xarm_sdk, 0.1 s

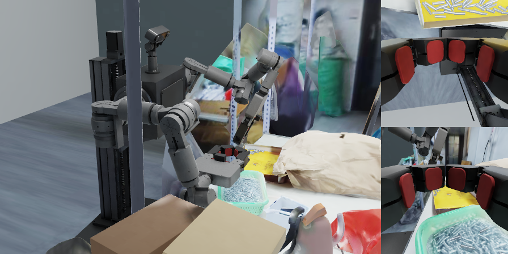R 462 -18 153, 12 99 3, 99 -12 -1, 1. L 376 308 37, -38 -17 -91, 0 -98 18, 1. Base. Head 0 30. Camera 891 -1706 884, -33 88 -34, 94 35 0
right.set_servo_cartesian([461.8, -18.1, 153.0, -18.5, -88.3, -78.5])
right.set_gripper_position(10)
left.set_servo_cartesian([375.9, 307.6, 37.5, 168.8, 21.7, -4.2])
left.set_gripper_position(12)
base.move(0.0, 0.0, 0.0)
head.move(0.0, 30.0)

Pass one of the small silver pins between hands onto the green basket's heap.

right.set_servo_cartesian([461.9, -18.2, 153.2, -18.9, -88.3, -78.2])
right.set_gripper_position(0)
left.set_servo_cartesian([376.1, 308.8, 30.0, 168.9, 21.5, -4.0])
left.set_gripper_position(0)
